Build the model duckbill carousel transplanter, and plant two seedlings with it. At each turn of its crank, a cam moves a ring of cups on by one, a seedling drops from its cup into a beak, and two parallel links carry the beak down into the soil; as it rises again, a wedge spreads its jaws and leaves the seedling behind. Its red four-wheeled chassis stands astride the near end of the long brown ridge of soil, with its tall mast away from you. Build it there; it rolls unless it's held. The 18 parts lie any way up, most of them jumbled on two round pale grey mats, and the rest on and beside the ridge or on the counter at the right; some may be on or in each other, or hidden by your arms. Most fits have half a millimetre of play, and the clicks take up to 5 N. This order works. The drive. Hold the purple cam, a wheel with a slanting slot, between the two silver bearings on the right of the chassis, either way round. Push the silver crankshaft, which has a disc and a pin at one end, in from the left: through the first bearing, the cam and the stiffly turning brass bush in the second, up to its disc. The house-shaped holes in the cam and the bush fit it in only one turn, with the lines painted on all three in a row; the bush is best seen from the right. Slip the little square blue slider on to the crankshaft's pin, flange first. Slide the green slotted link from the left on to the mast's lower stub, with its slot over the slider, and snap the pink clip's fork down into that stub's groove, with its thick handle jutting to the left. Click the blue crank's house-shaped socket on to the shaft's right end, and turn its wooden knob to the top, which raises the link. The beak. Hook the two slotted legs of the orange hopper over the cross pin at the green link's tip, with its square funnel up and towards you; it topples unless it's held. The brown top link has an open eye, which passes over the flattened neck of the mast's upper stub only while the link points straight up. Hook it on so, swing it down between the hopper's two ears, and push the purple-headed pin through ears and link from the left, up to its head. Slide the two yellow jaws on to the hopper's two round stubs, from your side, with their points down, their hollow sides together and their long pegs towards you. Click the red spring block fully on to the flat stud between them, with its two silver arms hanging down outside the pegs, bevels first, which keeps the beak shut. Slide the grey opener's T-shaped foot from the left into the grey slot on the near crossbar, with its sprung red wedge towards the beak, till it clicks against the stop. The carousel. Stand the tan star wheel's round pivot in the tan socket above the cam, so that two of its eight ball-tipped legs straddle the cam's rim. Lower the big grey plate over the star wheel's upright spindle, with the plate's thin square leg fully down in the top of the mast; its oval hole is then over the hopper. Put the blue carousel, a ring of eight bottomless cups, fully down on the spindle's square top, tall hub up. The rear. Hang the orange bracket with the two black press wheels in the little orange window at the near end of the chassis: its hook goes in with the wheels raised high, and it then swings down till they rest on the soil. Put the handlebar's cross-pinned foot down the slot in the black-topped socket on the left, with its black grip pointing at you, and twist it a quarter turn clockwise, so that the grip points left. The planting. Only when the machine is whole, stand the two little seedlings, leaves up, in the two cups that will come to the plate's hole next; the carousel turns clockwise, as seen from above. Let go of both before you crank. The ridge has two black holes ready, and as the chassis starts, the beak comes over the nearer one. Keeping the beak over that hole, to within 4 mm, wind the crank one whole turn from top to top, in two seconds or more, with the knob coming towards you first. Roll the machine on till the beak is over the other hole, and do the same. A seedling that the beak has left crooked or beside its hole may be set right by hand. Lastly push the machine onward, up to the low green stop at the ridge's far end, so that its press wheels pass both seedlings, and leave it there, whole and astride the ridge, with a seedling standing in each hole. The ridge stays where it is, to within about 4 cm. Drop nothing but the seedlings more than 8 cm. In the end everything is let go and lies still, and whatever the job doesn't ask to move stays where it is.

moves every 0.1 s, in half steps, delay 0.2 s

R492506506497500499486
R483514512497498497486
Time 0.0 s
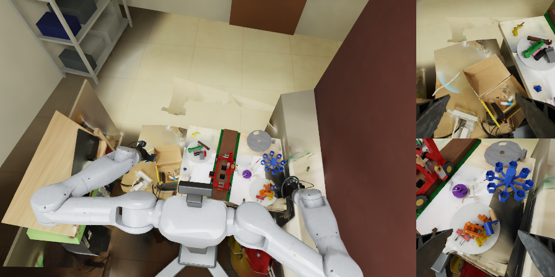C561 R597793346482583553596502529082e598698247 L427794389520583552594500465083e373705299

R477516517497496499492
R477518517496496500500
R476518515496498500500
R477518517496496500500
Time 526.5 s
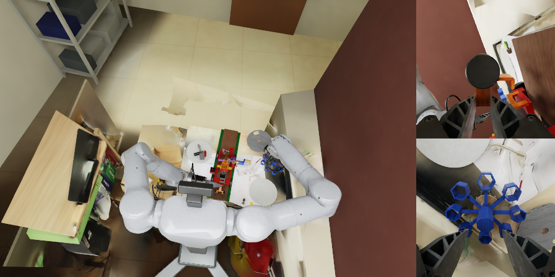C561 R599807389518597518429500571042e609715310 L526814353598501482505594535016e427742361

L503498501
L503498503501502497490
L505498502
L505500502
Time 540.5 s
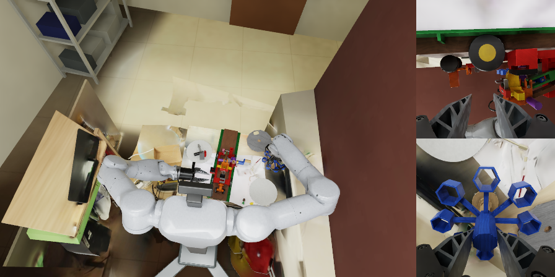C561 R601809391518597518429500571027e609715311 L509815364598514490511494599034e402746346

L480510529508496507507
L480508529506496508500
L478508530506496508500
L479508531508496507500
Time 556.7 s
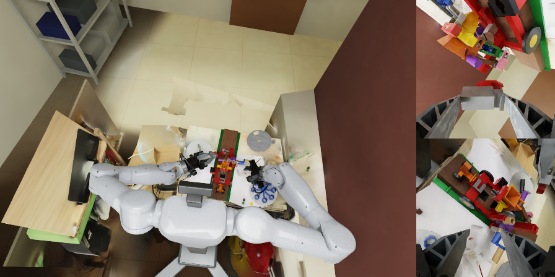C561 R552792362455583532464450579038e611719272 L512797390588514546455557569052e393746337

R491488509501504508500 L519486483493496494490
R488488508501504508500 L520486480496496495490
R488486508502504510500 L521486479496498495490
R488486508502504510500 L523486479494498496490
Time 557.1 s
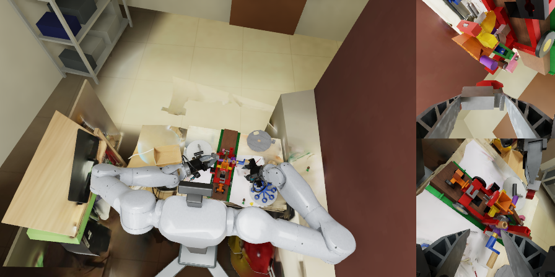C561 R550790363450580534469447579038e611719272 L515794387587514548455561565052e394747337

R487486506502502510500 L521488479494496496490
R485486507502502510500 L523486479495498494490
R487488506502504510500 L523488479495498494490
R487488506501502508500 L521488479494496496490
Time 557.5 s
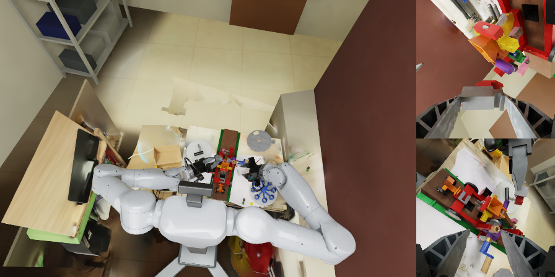C561 R547787364445576536474444579038e611719272 L520792383586513549455565561052e395749337

R490492502 L515490485
R491492504502502505500 L514490487
R489490505501502508500 L512492488497498497490
R490492502501502506500 L517492484
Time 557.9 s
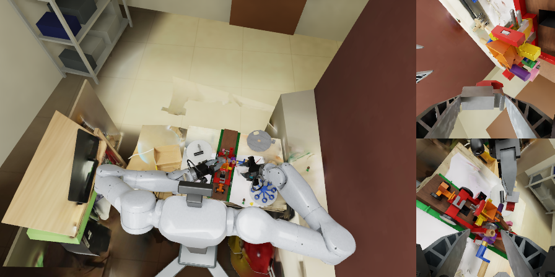C561 R545785365442573538478442578038e611719271 L523790380585513550455568558052e397751338

R491492504501502506500 L515494485497498497490
R491492504501502506500 L513492485
R493492503 L511494486497500497490
R493494503502502504500 L510496489
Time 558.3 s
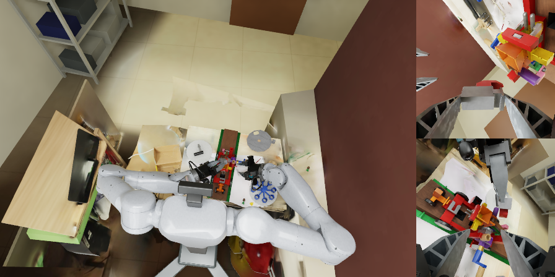C561 R543783365440570539482440578038e611719271 L525789377585513551455569556052e398752338

R493494503501502506500 L510496489
R495494502 L510494489499498498490
R497496503 L508496490
R497496503502502504500 L508498490
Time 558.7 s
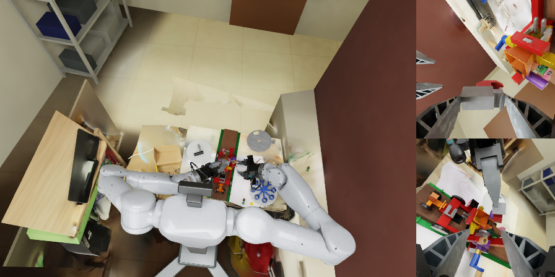C561 R541782366438567540484440578038e611720271 L527788376585513552456570555052e400753338

R497496503 L506498493497500499490
R496496502 L506498493
R496496502 L506498493
R496496502499500503500 L506496493499500498490
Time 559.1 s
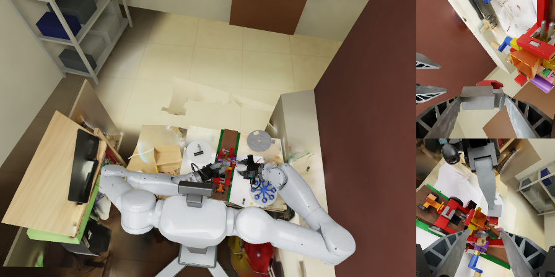C561 R541781366437566541486439578038e611720271 L528788374584513552456571555052e400754339

R496496502 L506496493
R497498503501500502500 L506498495497498499490
R497496503 L506498495
R496496502502502504500 L506496493
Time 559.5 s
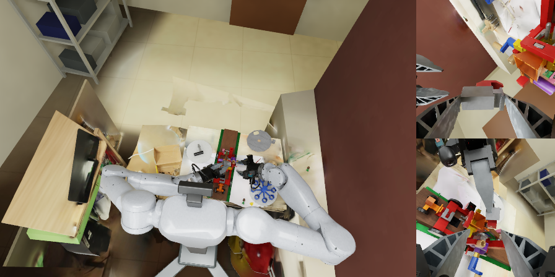C561 R540781366436566541487439578038e611720271 L529787374584513552456572554052e401754339

R496496502 L504496494
L504496494
R496498502 L506498493499500498490
R496498502499500503500 L506498493
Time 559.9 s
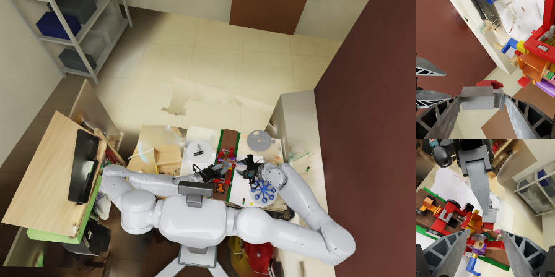C561 R540780367436564542488438578038e611720271 L530787373584513553456572553052e402755339

R496498502 L504500494
hold
hold
hold
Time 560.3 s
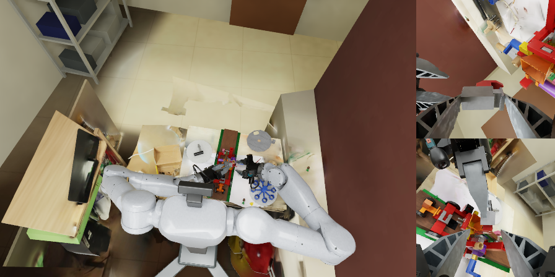C561 R539780367435564541489438578038e611720271 L531786372584512553456573553052e402755339

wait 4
R495504504
R492508506501500502500
R490510507
R491512504
R493512503
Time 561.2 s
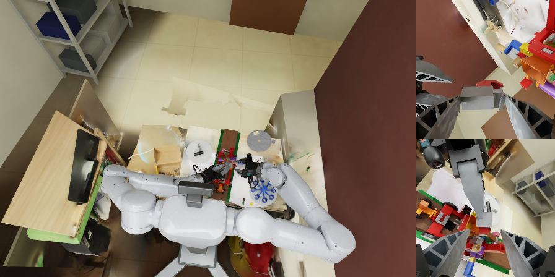C561 R538780368434563542490437577038e611719273 L531786372584512553456573553052e402755339

R495512502
R495510504500500500500
R495508504
R496508502
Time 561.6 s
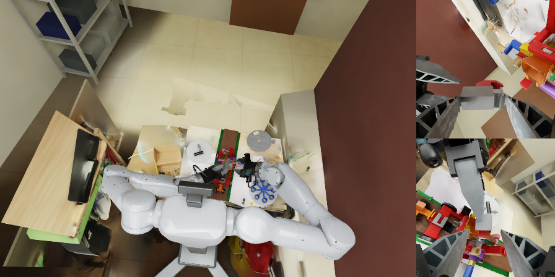C561 R536782369434562542490437577038e612719276 L531786372584512553456573553052e402755339

R496508502
R498508501
R498508501
R498508501
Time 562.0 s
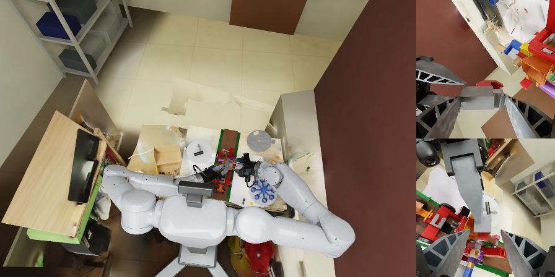C561 R535782370434562542490437577038e612718278 L531786372584512553456573553052e402755339

R496508500
R496508500
R496506500
R498506501
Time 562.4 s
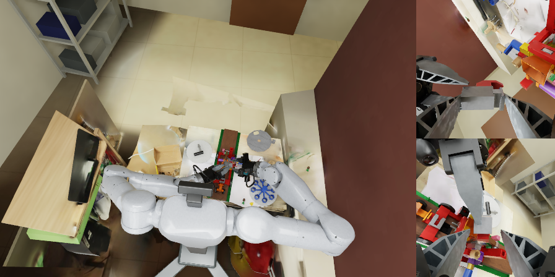C561 R535783370434562542490437577038e612718279 L531786372584512553456573553052e402755339

R498506501
R498508501
R496508502
R496508502
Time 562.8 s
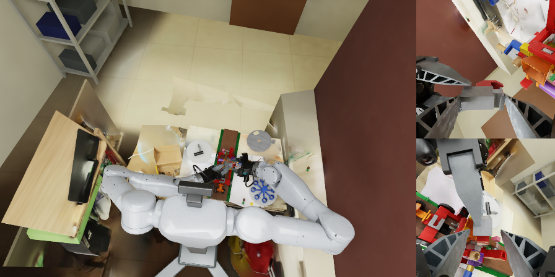C561 R534784371434562542490437577038e612718280 L531786372584512553456573553052e402755339

R497506499
R501504497
hold
R501502497500500500462
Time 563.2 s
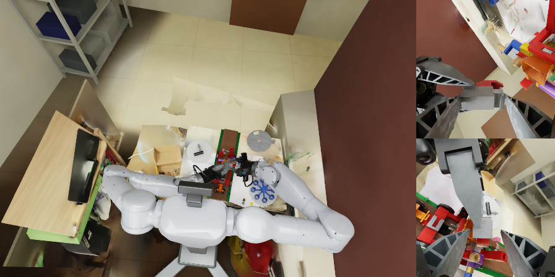C561 R533785371434562542490437577038e613718281 L531786372584512553456573553052e402755339

R502502499500500500462
R502502499500500500476
R500500500500500500480
R500500500500500500480
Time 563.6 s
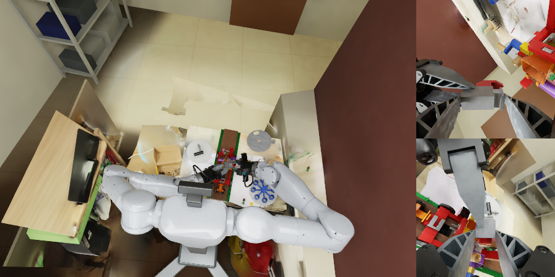C561 R533785371434562542490437577022e613718281 L531786372584512553456573553052e402755339

R500500500500500500480
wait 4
L500500500499500498514
L500500500499500498512
L501500502500500500510
hold
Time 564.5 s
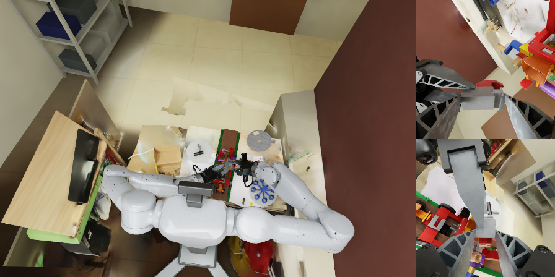C561 R533785371434562542490437577022e613718281 L531786372584512552457573553057e402756339

hold
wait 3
L492498497
L486498493
L484498489
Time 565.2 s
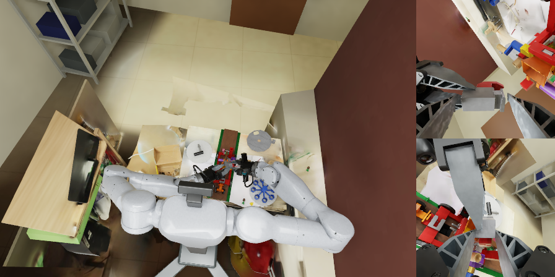C561 R533785371434562542490437577022e613718281 L531786372584512552457573553062e402755339

L486500489
L489500490
L489502490
L489502490
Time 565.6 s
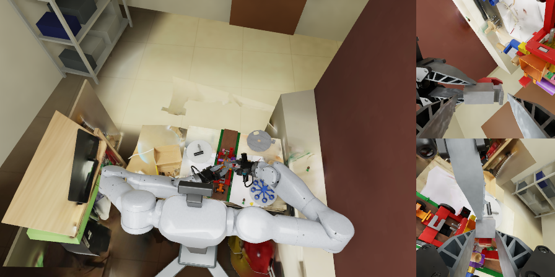C561 R533785371434562542490437577022e613718281 L528786371584512553457573553062e400754338

L490502492
L490500492
L490500492
L491500491
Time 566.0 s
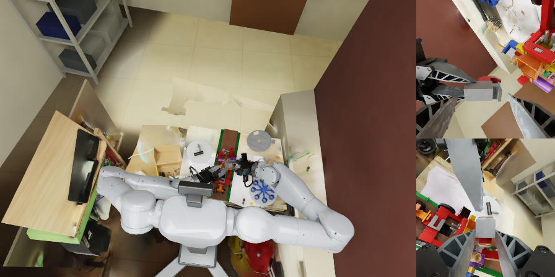C561 R533785371434562542490437577022e613718281 L527785369584512553456573553062e399754337

L492502493
L492502493
L492500493
L491500491
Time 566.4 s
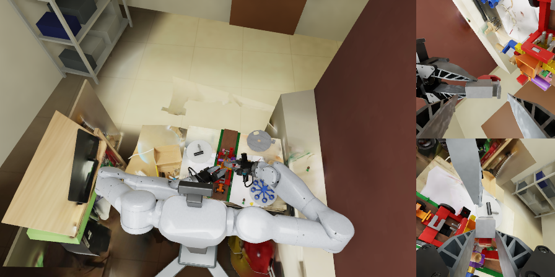C561 R533785371434562542490437577022e613718281 L525785369584512553457573553062e397753336

L490500492
L490502492
L492502493
L494502492
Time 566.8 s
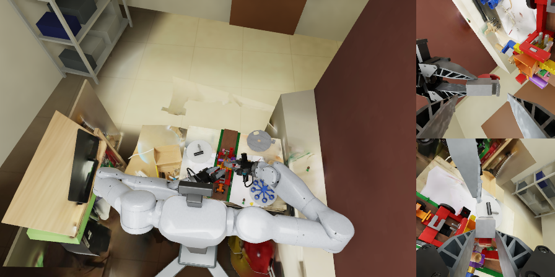C561 R533785371434562542490437577022e613718281 L524785368584512553457573553062e396752335

L495500494
L498500496
L498502496
hold
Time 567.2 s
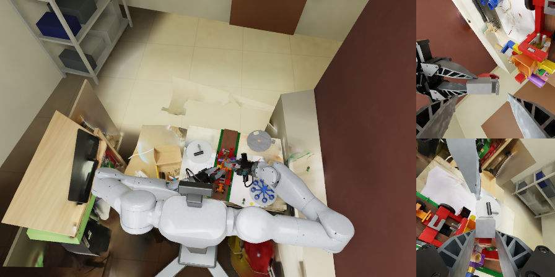C561 R533785371434562542490437577022e613718281 L523785367584512553456573553062e395752334

hold
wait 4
R503492492499496498490 L494506505502502504471
R503484483497490497490 L487512510503504507471
R504478480498490496490 L483516516504506509483
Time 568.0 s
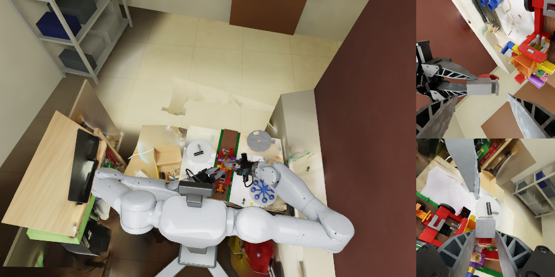C561 R533785371434562542490437577022e613718281 L523785367584512553457573553062e395752334

R504476480498490495490 L482516519504506509500
R504478479498490495490 L481516522505504511500
R503476481498488495490 L480518520503506512500
R504478480498488495490 L480518520503506512500
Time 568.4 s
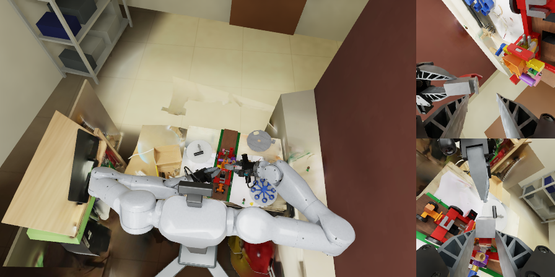C561 R534782366433566534481441578022e612718278 L520788369586516549455569557034e392748334

R503478483498488495490 L478518523505504511500
R502478479498488495490 L479518522505506511500
R502482484498492496490 L484516518504504509500
R501486487498492495490 L482514519506504508500
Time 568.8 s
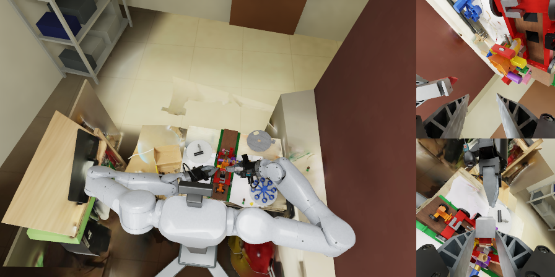C561 R535778362434570526472444578022e612718277 L516791371587521545453564561034e390745334

R502488486497488493490 L481516517505506511500
R500486485499488494490 L478518523505506511500
R500486485498488495490 L481516522505506511500
R499486483497488493490 L479520522505506511500
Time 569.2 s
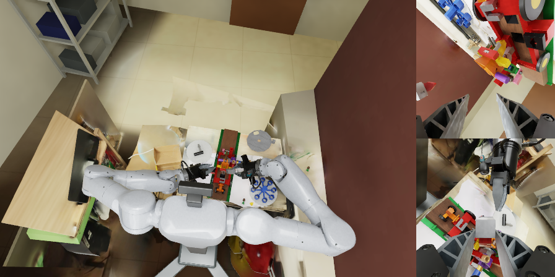C561 R535775358435573520464447577022e612718277 L513794374587526542452559565034e389742333

R500490489499490494490 L484512518504504509500
R499492492498490495490 L480514520504504509500
R498496490497488493490 L482516519504506509500
R499496492499488492490 L478520523505506511500
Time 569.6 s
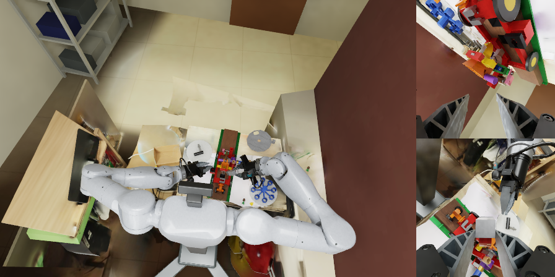C561 R536773355437576514456450575022e612718279 L510798377587530538451554568034e388740334

R498496490497488493490 L479518522505506511500
R498494490497488493490 L479516522505506511500
R499496492499490494490 L484512518504504509500
R498498495499490494490 L482514519504504509500
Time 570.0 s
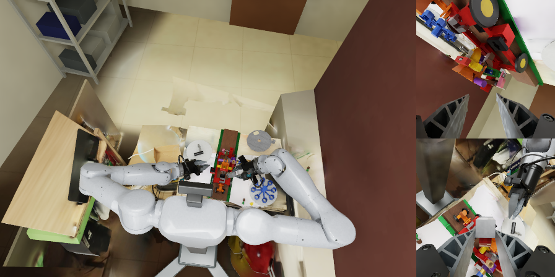C561 R535773353440580507448454572022e613717282 L506801380587536535451549572034e387738334

R495502494497488493490 L480516518505506511500
R493504494497486493490 L478518523505506511500
R496504495499486492490 L479516522505506511500
R496504495499488492490 L479518522505506511500
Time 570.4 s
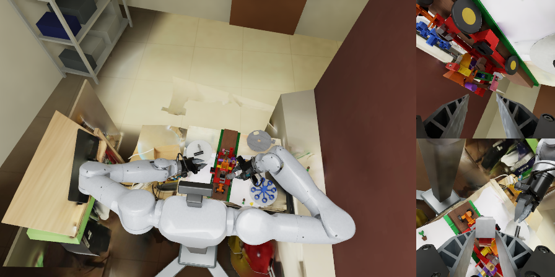C561 R535773352444583502441458569022e613715286 L503804383586540532451543576034e387737334

R497502497498490495490 L486512517504504509500
R497506499497490493490 L484514518504504509500
R496510500499488492490 L484514518504506509500
R493512499499488492490 L481516522505506511500
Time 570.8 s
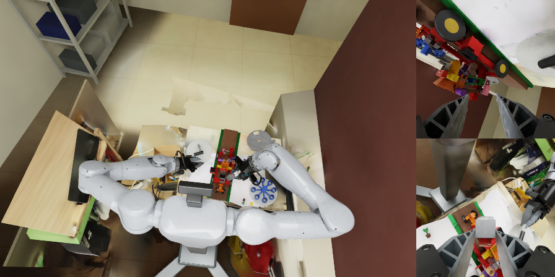C561 R534774351448585496434462565022e613714291 L499807386584546530452538579034e387735335

R493514499498488490490 L483516521505506511500
R493516499496488491490 L483516521504506509500
R495512498497490493490 L486512517503506507500
R496516500497490493490 L486514517504506509500
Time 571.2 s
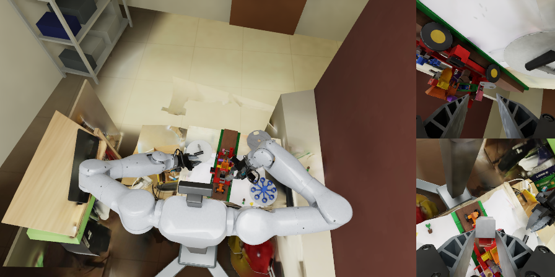C561 R532775351453588491427466559022e612712298 L495811389582551527453532582034e387735336

R492520501499488492490 L484516518505506511500
R490522502498488490490 L482516519505506511500
R490522502496488491490 L482516519504506509500
R491524504496488491490 L483516521504506509500
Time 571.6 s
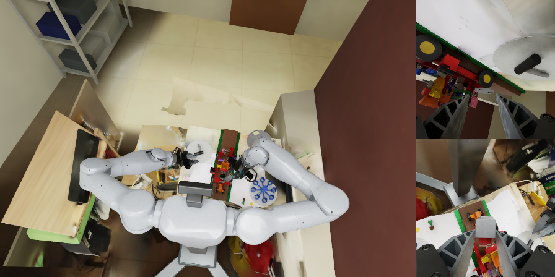C561 R531778352459590487421471554022e610710305 L492814392580555525455527585034e388734337

R493520503497490493490 L486512517504506509500
R493520503499490494490e485484535 L488510516504506509500
R492524506499488492490e482482539 L486512517504506509500
R491524509499488492490 L485514520504504509500
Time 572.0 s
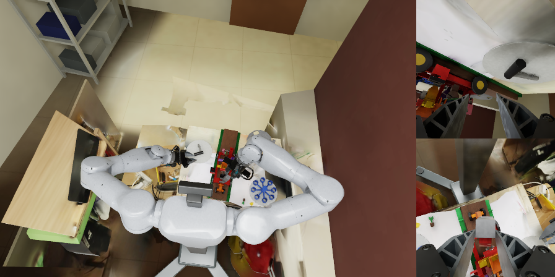C561 R529782353464592483416476549022e608709313 L489817395577560522457522588034e389734339

R487526510499488492490 L485516520504504509500
R488528508499488492490 L484514518504506509500
R488528508499488492490 L484514518504506509500
R493518503498494495490 L490508513502504505500
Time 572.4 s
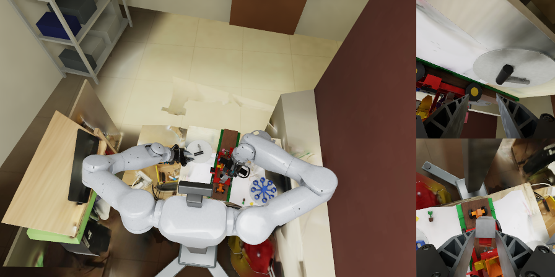C561 R527787355471594480411481542022e604707320 L485820398574564521460517590034e390733341

R493518503498494495490 L492508512502504505500
R493524508499494494490 L489510514503504507500
R491528509499492494490 L488510516503504507500
R491528509499492494490 L487512515503504507500
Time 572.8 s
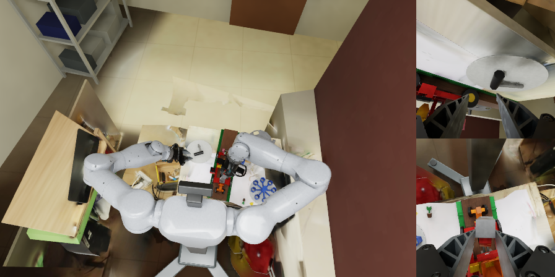C561 R525791357476595479409485538022e600707327 L483822400572567520462513592034e391733342

R489528509499490494490 L487512515504504509500
R488528508498490495490 L487512515504506509500
R488528508498492495490 L489510516503506507500
R492524506499494494490 L489508516502504505500
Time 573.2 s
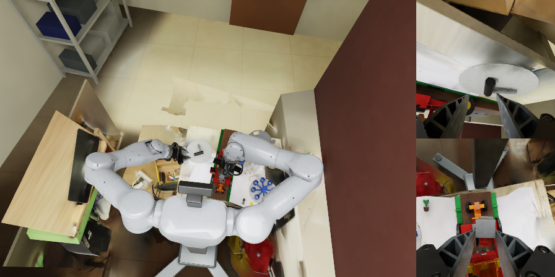C561 R523796359481595477406489533022e595708333 L480825402568571519465509593034e392733343

R492522506499492494490e473498527 L496504511
R492524510499492494490e471498528 L501500506
R490526513499492494490 L502498504
R490526511500494496490
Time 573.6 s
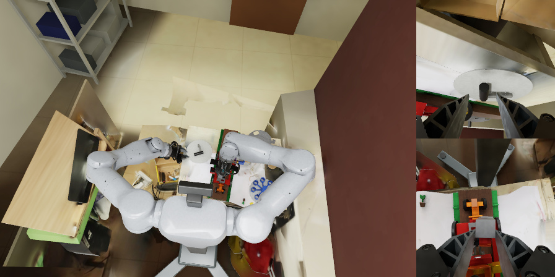C561 R521801361485596476404492528022e591708338 L478827404566573518467507594034e394733344

R493526508500494496490
R492524506498494495490
R492520506498494495490
R494518505498494496490
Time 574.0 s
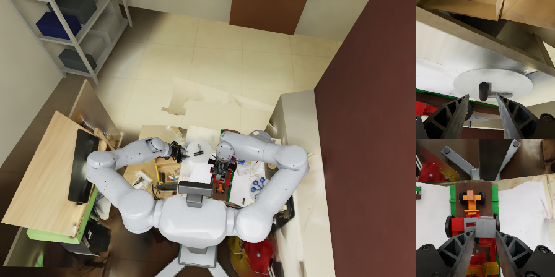C561 R520805363489597476403495524022e586710343 L478826404566572518467507594034e394733344

R497518503500494496490
R499514503
R498514501
R501514502
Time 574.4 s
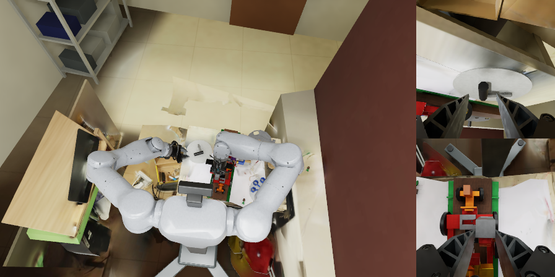C561 R518808365493597476402498521022e582711346 L479826405566572518467507594034e394733345

R502514499
R502514499
R502514499499498498490
R502512499
